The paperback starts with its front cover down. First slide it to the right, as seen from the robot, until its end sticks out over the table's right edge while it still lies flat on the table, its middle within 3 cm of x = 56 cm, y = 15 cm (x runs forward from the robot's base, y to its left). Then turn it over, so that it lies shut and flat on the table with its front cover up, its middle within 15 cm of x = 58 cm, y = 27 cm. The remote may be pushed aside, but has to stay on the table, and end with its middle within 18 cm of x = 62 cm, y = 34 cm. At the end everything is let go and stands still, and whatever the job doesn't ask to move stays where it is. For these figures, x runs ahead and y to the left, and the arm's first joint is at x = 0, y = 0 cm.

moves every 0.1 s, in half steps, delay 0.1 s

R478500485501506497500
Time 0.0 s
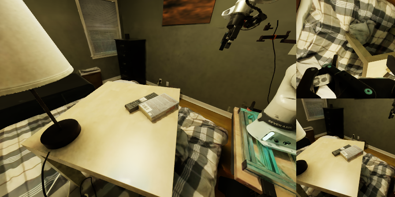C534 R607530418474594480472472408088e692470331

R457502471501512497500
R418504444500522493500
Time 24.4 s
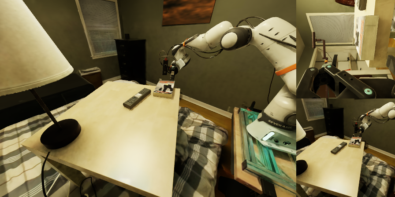C534 R534570422466499406500600499088e616512407

hold
R501496502
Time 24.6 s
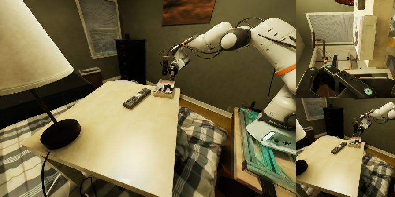C534 R534570422467500406501600500088e616513407

hold
hold
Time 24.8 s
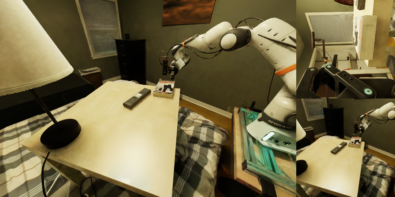C534 R534570422467500406501600500088e616513407

hold
hold
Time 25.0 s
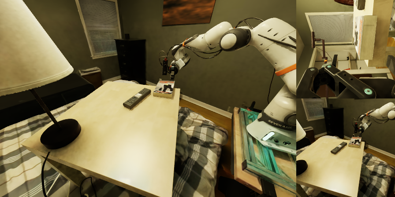C534 R534570422467500406501600500088e616513407

hold
hold
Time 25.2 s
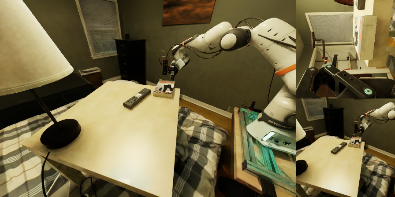C534 R534570422467500406501600500088e616513407

hold
hold
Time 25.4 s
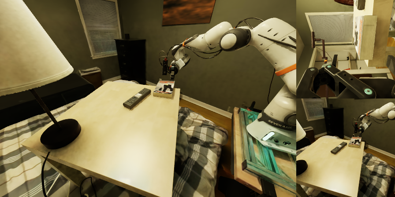C534 R534570422467500406501600500088e616513407

hold
hold
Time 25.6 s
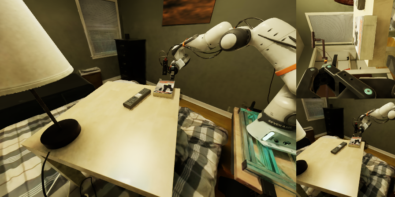C534 R534570422467500406501600500088e616513407

hold
hold
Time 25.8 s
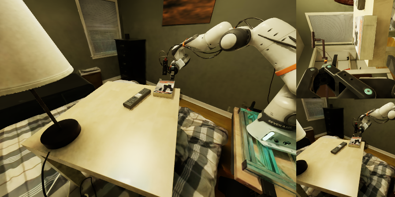C534 R534570422467500406501600500088e616513407

hold
hold
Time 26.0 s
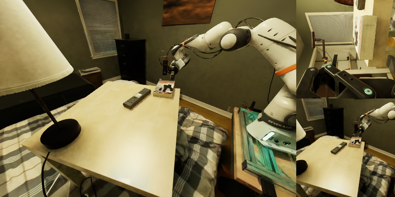C534 R534570422467500406501600500088e616513407

done
